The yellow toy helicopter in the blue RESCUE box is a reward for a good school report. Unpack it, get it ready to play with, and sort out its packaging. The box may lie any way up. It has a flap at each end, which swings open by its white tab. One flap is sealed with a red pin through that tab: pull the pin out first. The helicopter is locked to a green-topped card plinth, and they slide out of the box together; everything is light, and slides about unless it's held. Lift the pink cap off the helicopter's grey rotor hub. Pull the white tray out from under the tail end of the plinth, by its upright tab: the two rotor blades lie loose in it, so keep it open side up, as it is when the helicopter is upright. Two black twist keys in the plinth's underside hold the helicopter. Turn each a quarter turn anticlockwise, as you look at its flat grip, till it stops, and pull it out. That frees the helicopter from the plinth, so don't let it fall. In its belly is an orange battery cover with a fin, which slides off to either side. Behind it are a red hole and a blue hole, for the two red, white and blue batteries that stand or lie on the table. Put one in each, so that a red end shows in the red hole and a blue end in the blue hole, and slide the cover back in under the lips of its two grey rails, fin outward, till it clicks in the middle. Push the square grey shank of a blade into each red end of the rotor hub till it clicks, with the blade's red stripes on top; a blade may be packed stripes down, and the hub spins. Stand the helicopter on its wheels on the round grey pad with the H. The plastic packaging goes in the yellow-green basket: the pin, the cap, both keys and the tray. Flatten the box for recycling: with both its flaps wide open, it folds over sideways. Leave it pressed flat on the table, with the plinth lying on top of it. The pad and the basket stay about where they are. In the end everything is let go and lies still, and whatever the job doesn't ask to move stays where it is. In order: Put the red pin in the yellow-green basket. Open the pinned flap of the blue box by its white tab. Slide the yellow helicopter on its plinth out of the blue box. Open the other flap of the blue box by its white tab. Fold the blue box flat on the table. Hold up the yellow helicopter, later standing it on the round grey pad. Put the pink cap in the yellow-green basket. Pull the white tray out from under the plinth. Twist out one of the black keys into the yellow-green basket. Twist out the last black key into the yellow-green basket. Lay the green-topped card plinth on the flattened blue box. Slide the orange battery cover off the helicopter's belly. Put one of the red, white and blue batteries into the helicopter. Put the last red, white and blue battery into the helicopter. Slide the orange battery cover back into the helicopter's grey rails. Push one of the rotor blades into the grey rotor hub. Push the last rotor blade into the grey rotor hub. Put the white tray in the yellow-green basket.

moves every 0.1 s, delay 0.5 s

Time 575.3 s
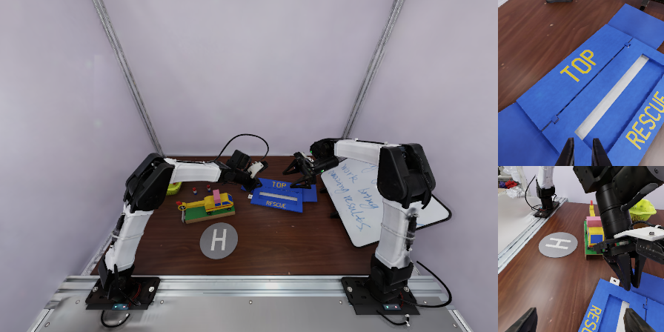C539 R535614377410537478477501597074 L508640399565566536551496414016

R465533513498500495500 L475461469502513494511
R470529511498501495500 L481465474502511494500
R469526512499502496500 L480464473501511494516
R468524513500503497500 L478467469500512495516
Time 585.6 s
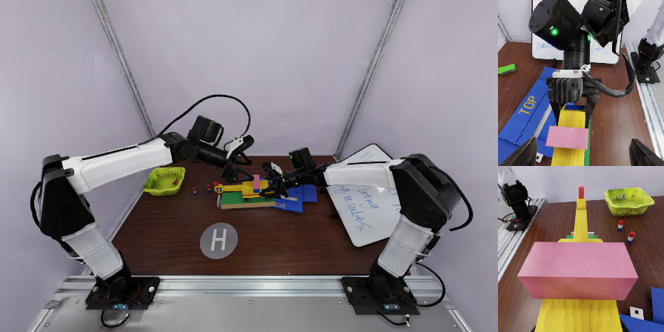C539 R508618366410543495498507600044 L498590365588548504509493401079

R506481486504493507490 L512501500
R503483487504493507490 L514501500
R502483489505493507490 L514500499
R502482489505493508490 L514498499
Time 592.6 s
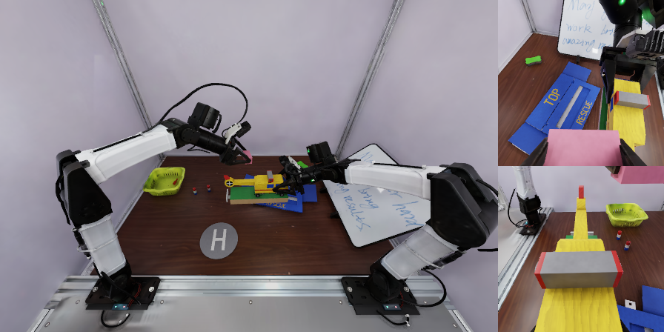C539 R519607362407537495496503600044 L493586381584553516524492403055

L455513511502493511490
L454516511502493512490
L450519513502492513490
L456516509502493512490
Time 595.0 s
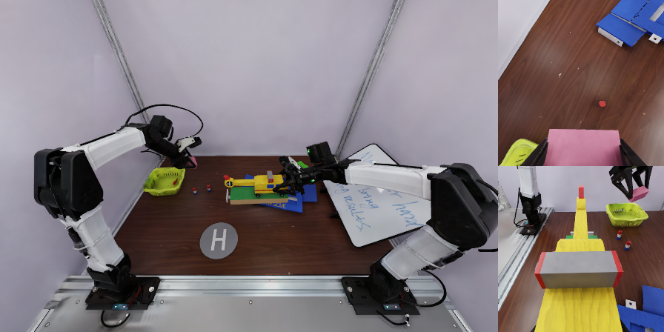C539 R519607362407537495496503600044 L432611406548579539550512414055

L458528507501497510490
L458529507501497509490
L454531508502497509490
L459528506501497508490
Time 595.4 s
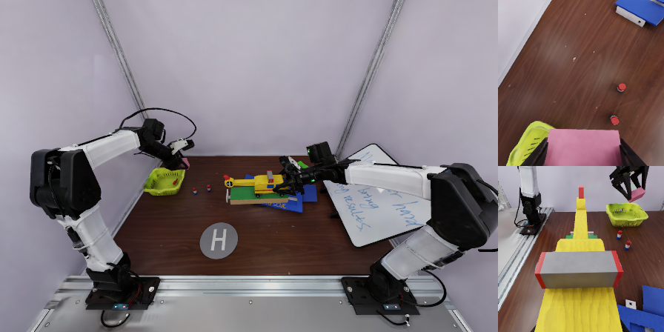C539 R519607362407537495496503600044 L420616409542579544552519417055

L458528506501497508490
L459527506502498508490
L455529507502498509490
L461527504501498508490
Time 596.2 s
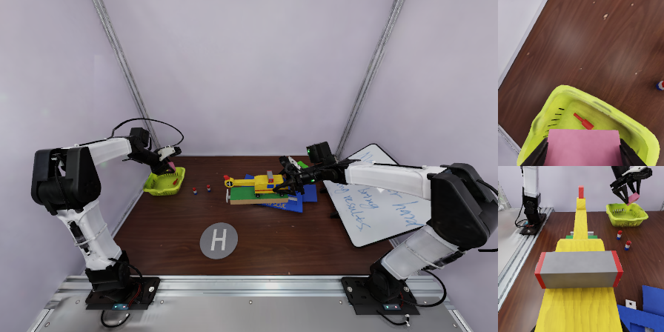C539 R519607362407537495496503600044 L399627415532581550554528420055

L475533503500498506490
L482529503500499505490
L486523500500499505490
L489520499499499504490
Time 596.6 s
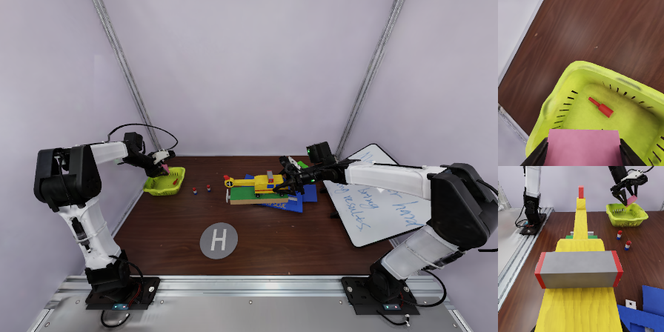C539 R519607362407537495496503600044 L390632418528580552554531422055

L491519497499499504490
L492520497498498503490
L492521496498498503490
L493521495497498503490
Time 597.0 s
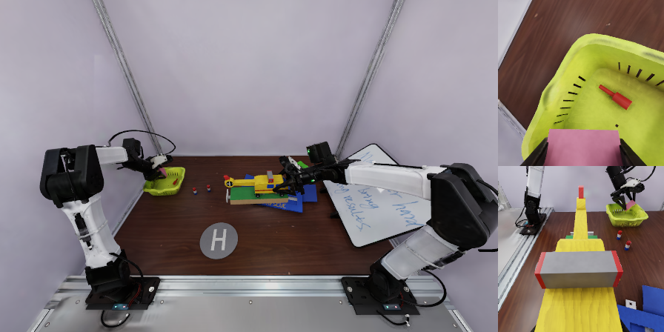C539 R519607362407537495496503600044 L383640421526580554554534423055

L493520495497498503490
L493519495497498503490
L493517494497498503490
L493514493497498503490
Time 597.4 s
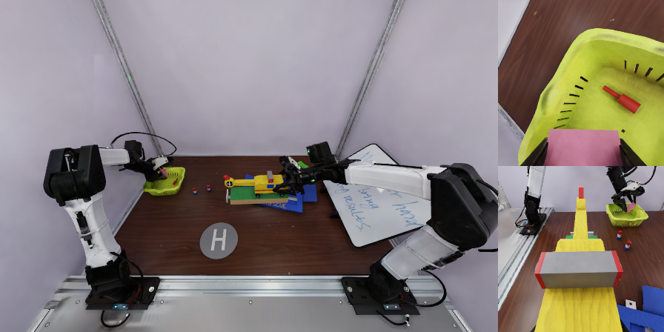C539 R519607362407537495496503600044 L382643423526580555554535423055

L493512492497498503490
L493511491497498503490
L493512491497498503490
L494512491497498503490
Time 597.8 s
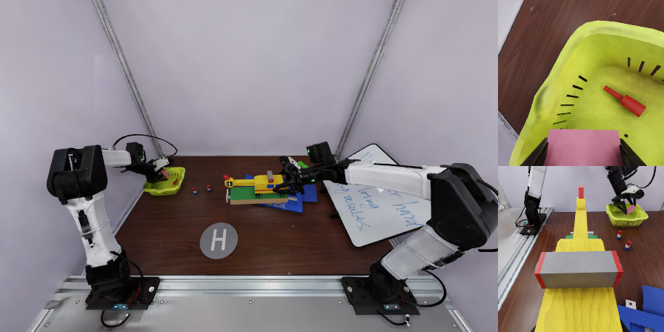C539 R519607362407537495496503600044 L382646423526580555554535423055

L494510492497498503490
L495504496499499502490
L496500499
L498499500
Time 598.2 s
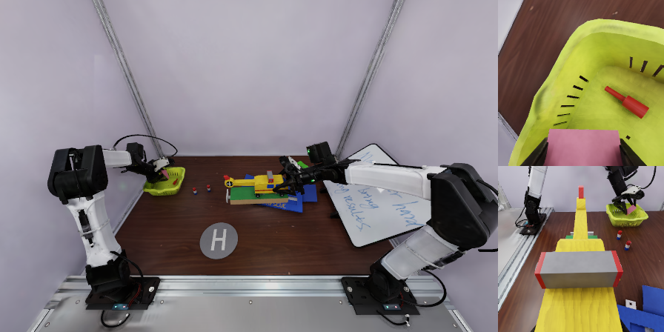C539 R519607362407537495496503600044 L382646424525580555554536423055

hold
L499498500
L499498500
hold
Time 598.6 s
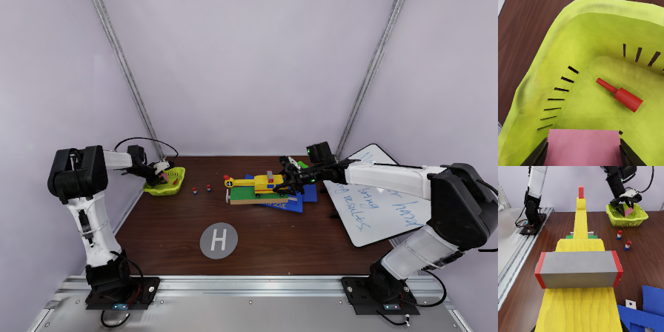C539 R519607362407537495496503600044 L381649422523582553554534423055

hold
L501498500
L501498500
L501498500
L501498500
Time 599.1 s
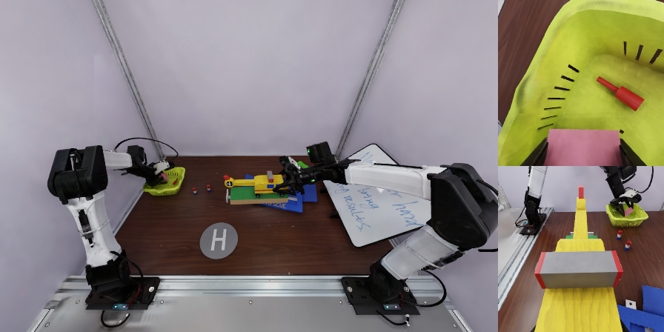C539 R519607362407537495496503600044 L381650422523582553553535423055

L501498500500500500515
L501498500500500500515
L501498500500500500515
L501498500
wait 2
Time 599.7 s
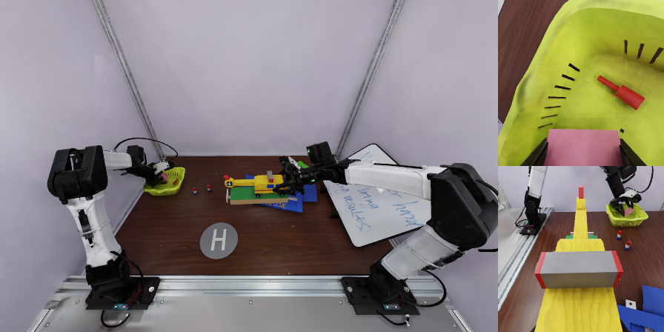C539 R519607362407537495496503600044 L381650421523582553554535423055

hold
L499482495
L499465490
L514456485501502495500
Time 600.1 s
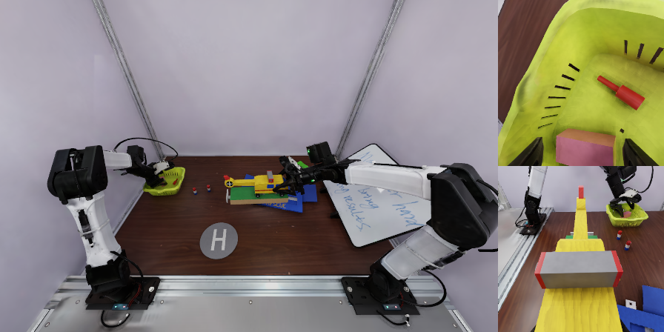C539 R519607362407537495496503600044 L381650421523582553554535423068

L530451484503505491500
L542461485504507487500
L551476483502509484500
L558489480499510482500
L547496485498508484500
L544492485499507484500
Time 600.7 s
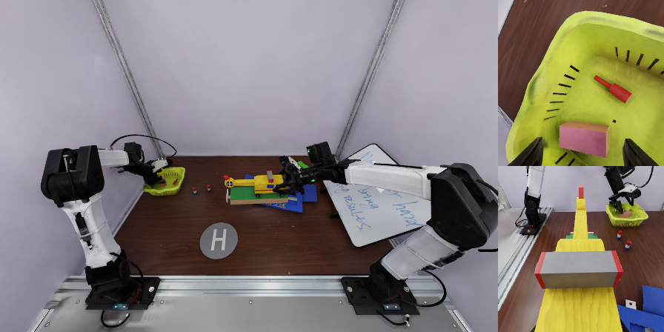C539 R519607362407537495496503600044 L382642419523581553553535423068

L544486485500507484500
L549483482501508483500
L543483487502507485500
L543483485502508485500
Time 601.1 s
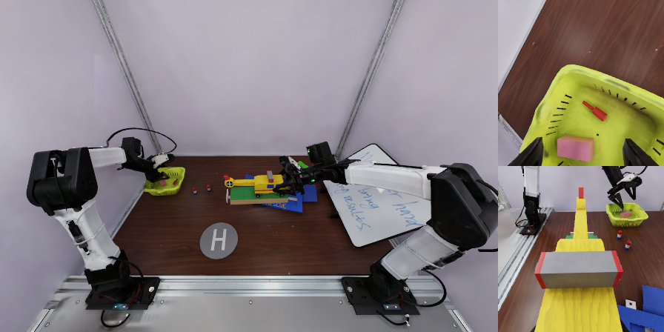C539 R519607362407537495496503600044 L391633415533576555551535421068

L542484483501508484500
L547483478500509483500
L540484482500508485500
L540483480500509485505
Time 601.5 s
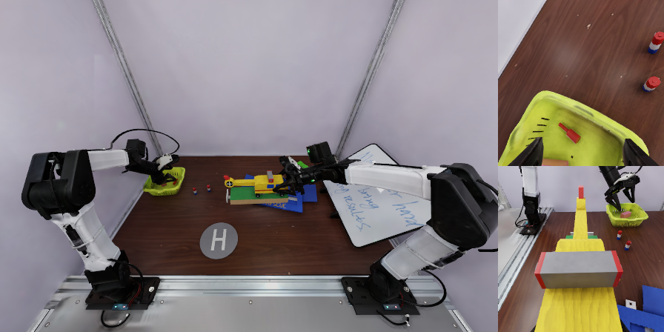C539 R519607362407537495496503600044 L404632410547572551549527417068

L539483478500509485505
L543484471499511483500
L537486476499510485500
L536484475498510485500
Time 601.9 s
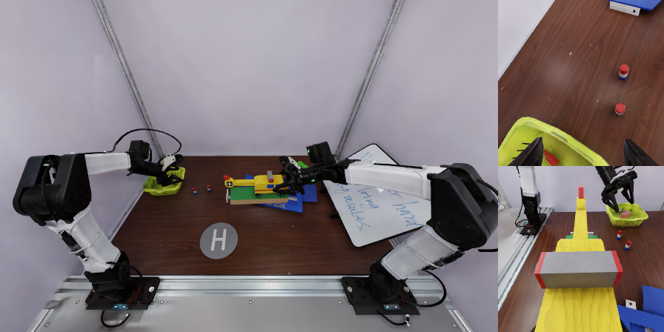C539 R519607362407537495496503600044 L413629405557566549547522415068

L535485473497510485500
L539485466496512484500
L533486471497511486500
L531485470497511485500
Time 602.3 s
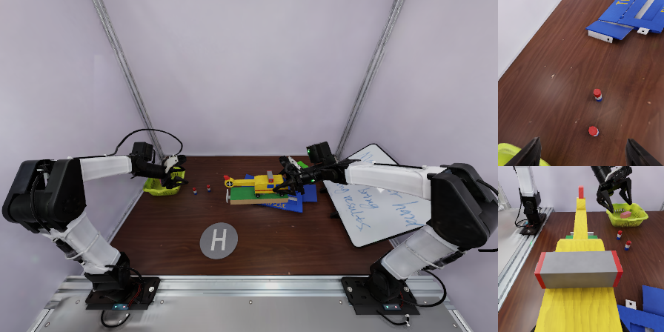C539 R519607362407537495496503600044 L423626399567560544542518411072

L530486468496512485500
L534486460494514484500
L529487468495512487500
L526486466495512486500
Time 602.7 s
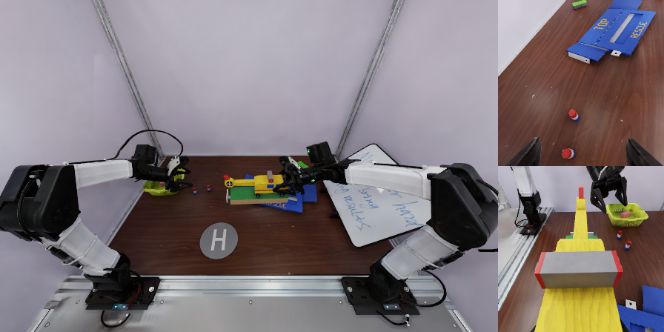C539 R519607362407537495496503600044 L433622390578551536535512407072

L524487464494513486500
L527488456493515485500
L522489465494513488500
L525490467494512488500
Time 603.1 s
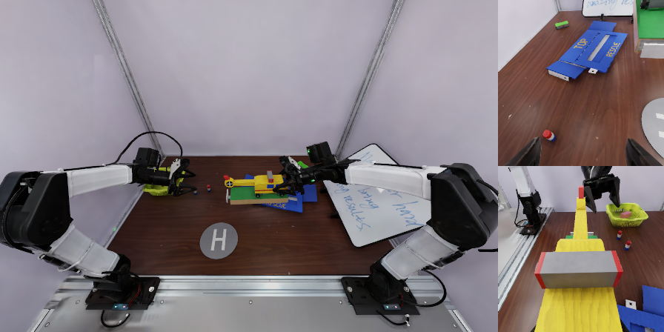C539 R519607362407537495496503600044 L440619381586543527527506404072

L526492471494511489500
L524495474494510491500
L526497483495508493500
L524498494497504495500
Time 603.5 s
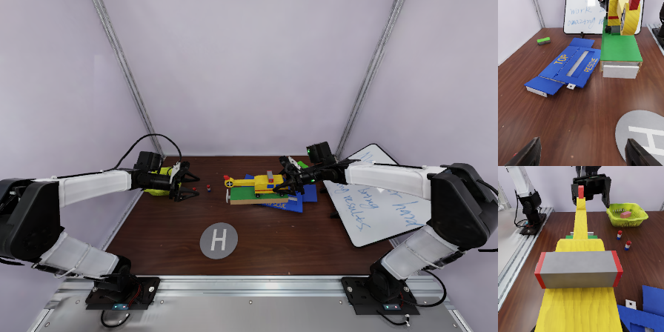C539 R519607362407537495496503600044 L447616372592535517518501402072

L525502497497503496500
L518504499497501498500
L515506503497500499500
L513508505497499500500
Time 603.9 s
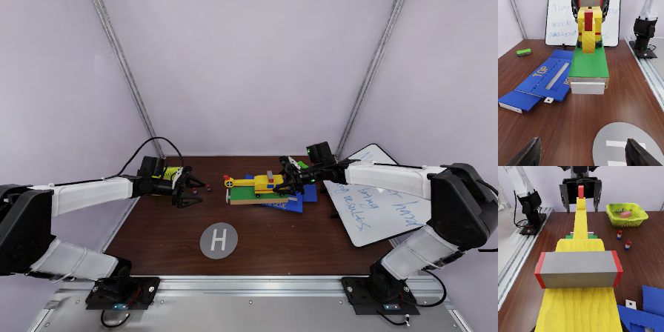C539 R519607362407537495496503600044 L453615364595529508509497400072

L514511504496499500500
L513512503496499501500
L512512503496499501500
L512511503497499501500
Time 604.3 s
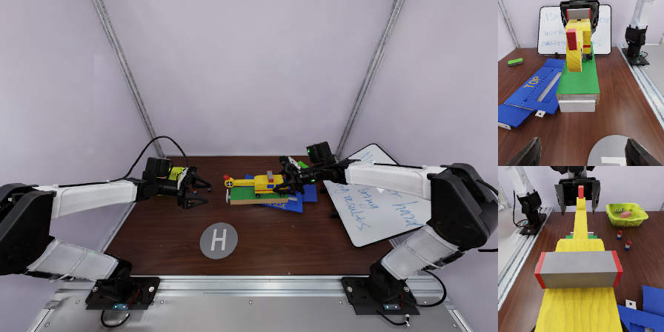C539 R519607362407537495496503600044 L459613362597525504505497400072

L512511503497499501500
L509510503497499501500
L506510503496499501500
L504510502496498501500
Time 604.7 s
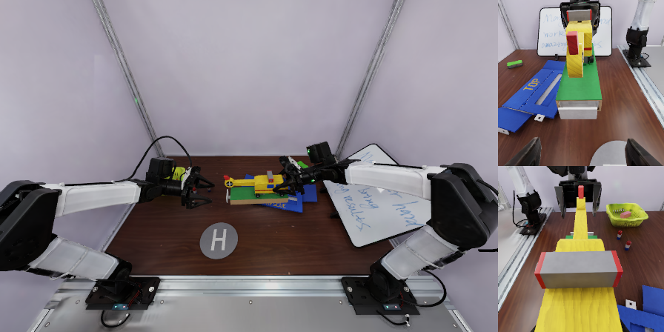C539 R519607362407537495496503600044 L462614362597524504505497400073

L504510502496499501500
L504510501496499501500
L504509501497499501500
L503508501497500501500
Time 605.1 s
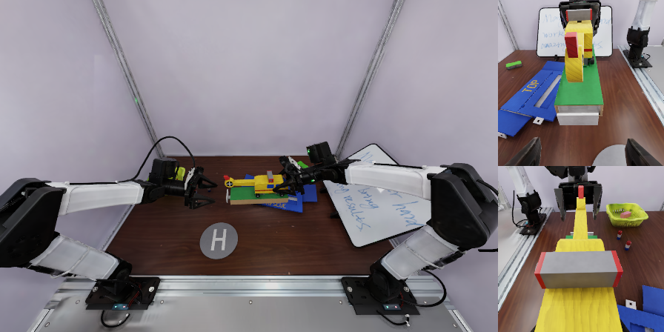C539 R519607362407537495496503600044 L465614362597524504504497400073

L502505501
L501502501
hold
L500498500
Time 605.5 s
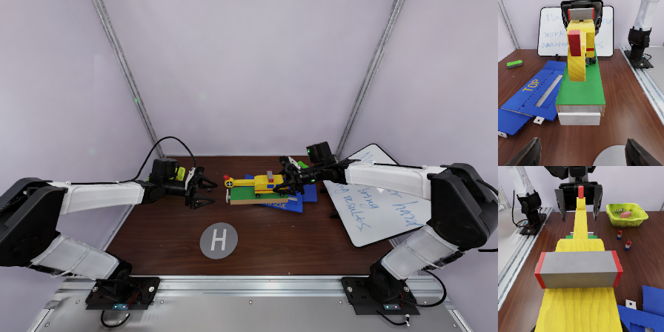C539 R519607362407537495496503600044 L465615363597524504505496400073

L500498500
hold
hold
hold
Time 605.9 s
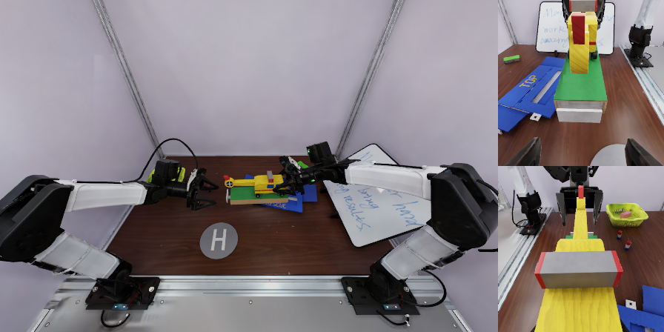C539 R519607362407537495496503600044 L466617363597525504506494400073

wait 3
L505501501
L511503502
L516506504500501500500
L518508506
L519506508
L520501509
L521498509502499499500
L522498509503498498500
L515497509502498498500
